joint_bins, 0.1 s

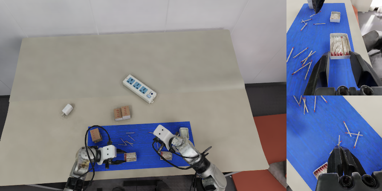R joints -48 -38 32 -10 36 74 25, 312 -62 49, 32 44 -84, 81 -58 1, 1. L joints -16 46 -12 2 -19 9 -75, 242 90 55, 5 -88 -48, -100 -6 1, 31. Camera 60 19 1020, 44 -1 -90, 0 -100 1

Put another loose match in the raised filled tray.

120 128 137 130 127 121 137 1 128 128 128 128 128 128 128 94
